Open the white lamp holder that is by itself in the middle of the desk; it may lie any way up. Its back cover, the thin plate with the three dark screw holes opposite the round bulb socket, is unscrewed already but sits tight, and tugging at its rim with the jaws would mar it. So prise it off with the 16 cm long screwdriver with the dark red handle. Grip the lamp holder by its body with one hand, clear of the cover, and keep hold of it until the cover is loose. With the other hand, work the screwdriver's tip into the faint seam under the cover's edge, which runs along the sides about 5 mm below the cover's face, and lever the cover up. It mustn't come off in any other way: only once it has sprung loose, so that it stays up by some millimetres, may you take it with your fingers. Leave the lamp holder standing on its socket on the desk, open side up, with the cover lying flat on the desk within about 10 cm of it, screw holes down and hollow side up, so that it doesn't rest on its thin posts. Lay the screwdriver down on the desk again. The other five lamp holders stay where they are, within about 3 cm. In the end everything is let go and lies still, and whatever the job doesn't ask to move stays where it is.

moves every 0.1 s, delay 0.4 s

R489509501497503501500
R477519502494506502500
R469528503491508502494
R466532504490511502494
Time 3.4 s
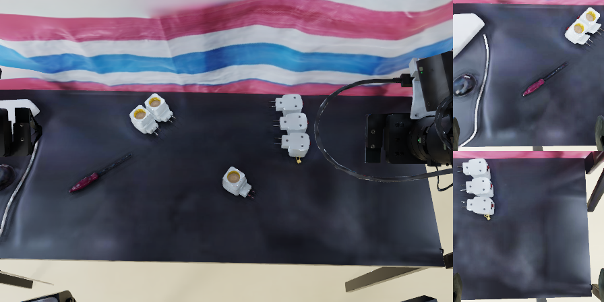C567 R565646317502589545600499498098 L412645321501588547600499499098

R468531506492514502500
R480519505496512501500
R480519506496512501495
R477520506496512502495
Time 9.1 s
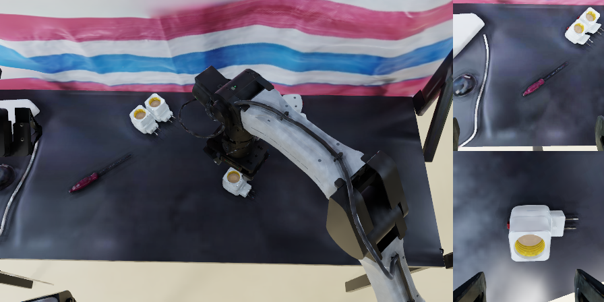C567 R500700324490598485582499443062 L412645321501588547600499499098

R502522498494498502500
R503522498495499501500
R502522498495499502500
R503521497495499502500
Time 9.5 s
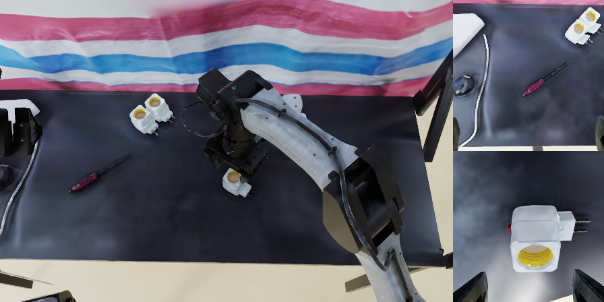C567 R499704324486597480582500443062 L412645321501588547600499499098

R503519498495499501500
R503516499496498500500
R503514498497498500500
R503511499
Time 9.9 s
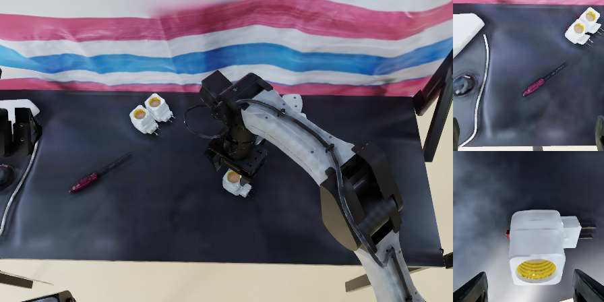C567 R499707324484596477582500443062 L412645321501588547600499499098

R503509499
R503509499
R503509498
R503508498
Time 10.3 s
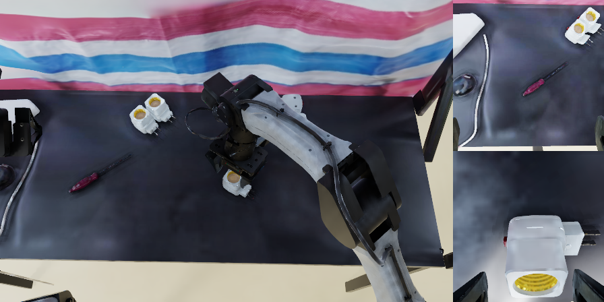C567 R499709324484596475583499444062 L412645321501588547600499499098

R502505498
hold
hold
hold
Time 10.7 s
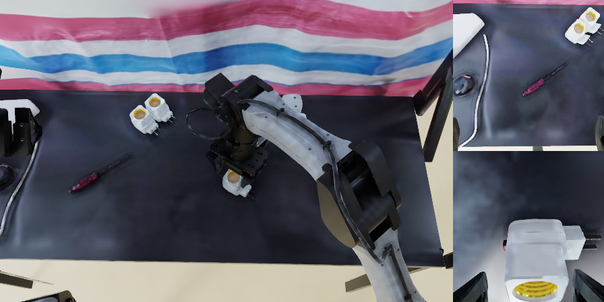C567 R499711323484595474583499445062 L412645321501588547600499499098

R500499500500501500460
R500499500500501500460
R500500500500501500460
R500500500500500500464
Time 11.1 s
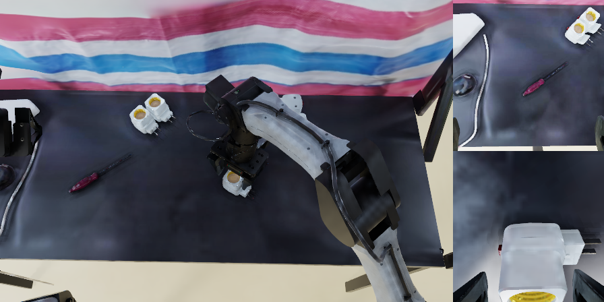C567 R499712323484595473583499445062 L412645321501588547600499499098

R500499500500500500464
R500499500500500500464
hold
hold
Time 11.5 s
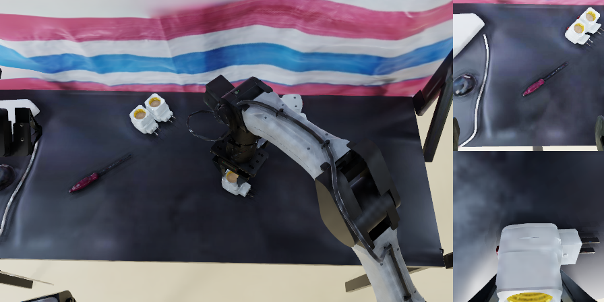C567 R499712323484595473583499445037 L412645321501588547600499499098

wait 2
R500493500505500498490
R500488500509499496490
R501487500517497494490
R502487501523496491490
R502487503528495490490
R499487507530496491490
R499488510531497492490
R500488512532497492490
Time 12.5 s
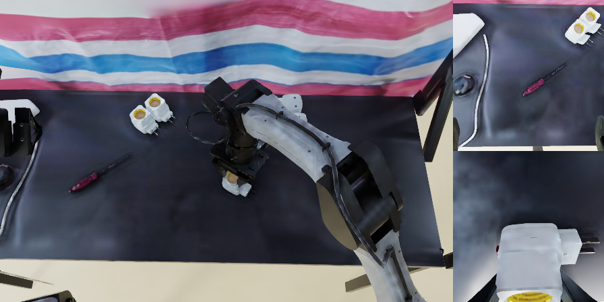C567 R500711322489597480585499447037 L412645321501588547600499499098

R500488514533497491490
R501489516533497491490
R501489516534498491490
R502489516534498491490
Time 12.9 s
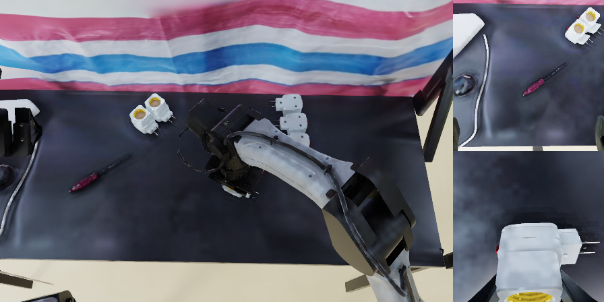C567 R500711319499600502588502453037 L412645321501588547600499499098

R502490516534499492490
R502490516534499492490
R502491515534499493490
R501491514533498493490
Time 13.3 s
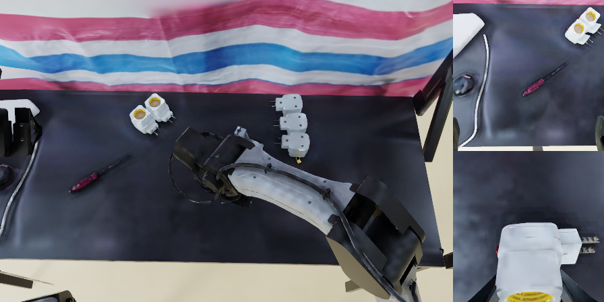C567 R500711318508596527592503460037 L412645321501588547600499499098

R500491512532498493490
R500492510532498493490
R499492509531497493490
R498492508532497493490
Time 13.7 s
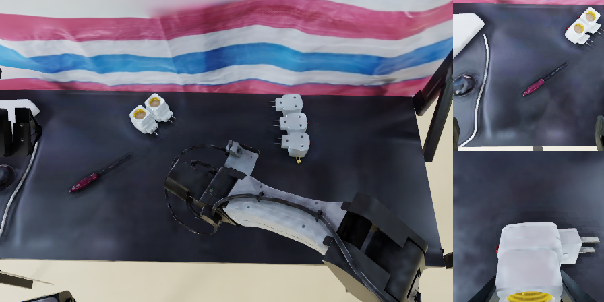C567 R501712319515584553594504466037 L412645321501588547600499499098

R497493508532496492490
R496493507533496492490
R496493506531496493490
R495493505530497494490
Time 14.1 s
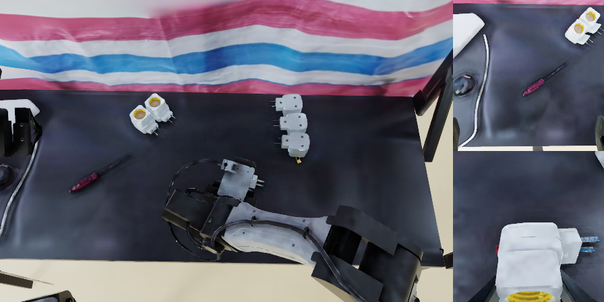C567 R502713320519567572596504472037 L412645321501588547600499499098

R495495505522498496490
R495498504515500499490
R495499503510500501490
R496500501507500501490
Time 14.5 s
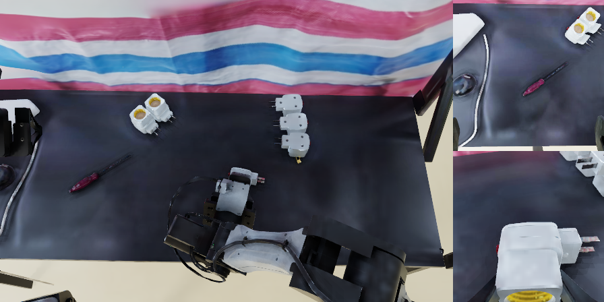C567 R502715321520544588598500478037 L412645321501588547600499499098

R497501500505500501490
R497502499503500500490
R498502498
R498502498
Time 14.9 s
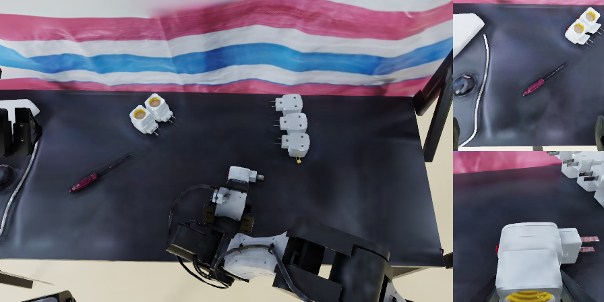C567 R502715322520534592598501478037 L412645321501588547600499499098

R498502498
R498502498
R498502498502499500528
R498502498502499500528
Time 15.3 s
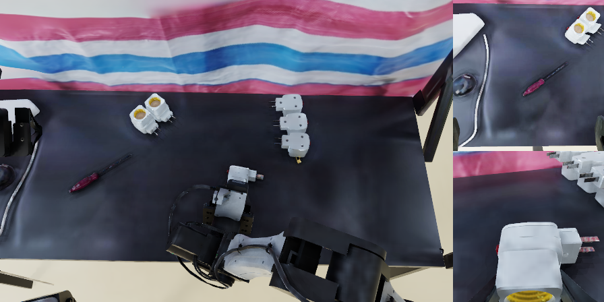C567 R502716322520533592598502478037 L412645321501588547600499499098

R498502498501499500525
R497498498
R497495499
R498495500
R499496501
R500496501
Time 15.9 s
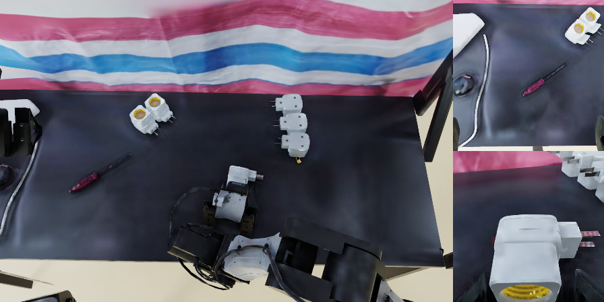C567 R502717322520533592598500479064 L412645321501588547600499499098

R500496501
R500493500496501501500
R500490500491502502500
R499484500484503504500 L501511501501505500495
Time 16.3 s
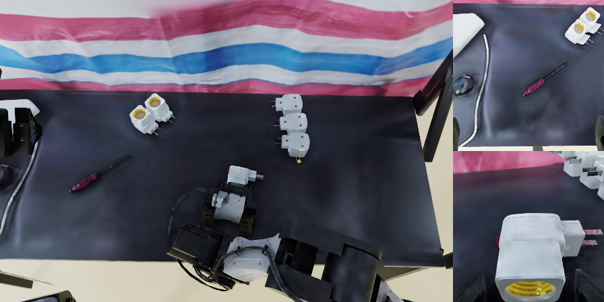C567 R501717322519533593598501479064 L412645321501588547600499499098

R498478501479504507500 L501522502502510499495
R500478500476504507506 L503534503504516499489
R505483499475504505506 L503534507508519499492
R508492497478504502500 L504522510510518499500
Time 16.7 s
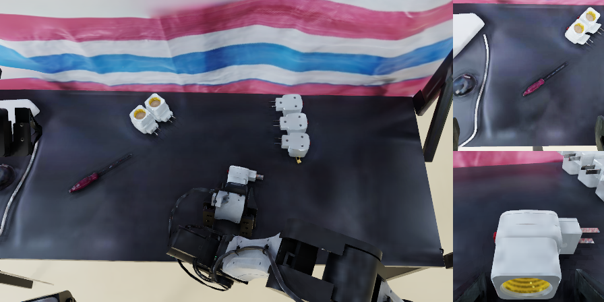C567 R501717321520538590598498479064 L412645321501589547600499499096

R507496495477503502500 L505520513512520499492
R506495495477502503500 L505522514513522499492
R505493496480502504500 L504521511511519499500
R503490497480502506500 L505523511511520499492
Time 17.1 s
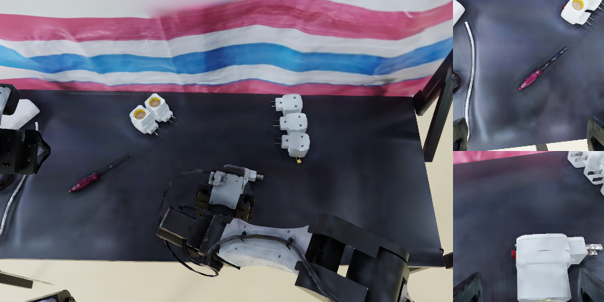C567 R499710322519556581597501477069 L412661319510590542599496486086

R501490496478501506500 L505524513513522499492
R501490496481500505500 L505522511511519499500
R501490496480499505500 L505525511511520499492
R501490495478499505500 L505528513511522498492
